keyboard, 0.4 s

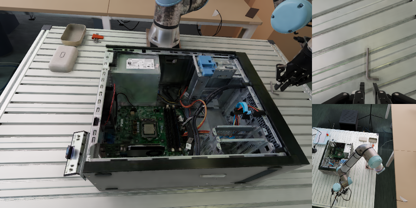R 530 436 442, 0 100 0, 95 0 -30, 18. Camera 483, 8 80 59, 99 -10 0

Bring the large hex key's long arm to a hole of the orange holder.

> d3 f9 w9
